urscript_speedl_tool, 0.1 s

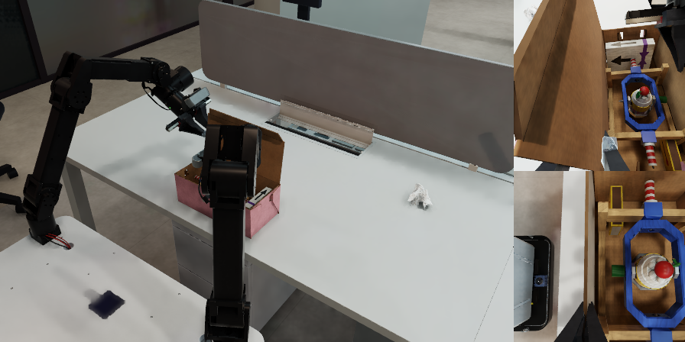R -106 741 950, -47 81 36, 60 -1 80, 3. L -136 664 1137, 73 50 -47, -60 13 -79, 23. Camera 833, 0 57 82, 100 0 0

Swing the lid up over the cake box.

speedl(in_tool([0.000, 0.000, 0.000, 0.00, 0.00, 0.00]), a=5) # right
rq_move(255) # right
speedl(in_tool([0.003, 0.034, -0.002, 0.02, -0.02, 0.07]), a=5) # left
rq_move(220) # left
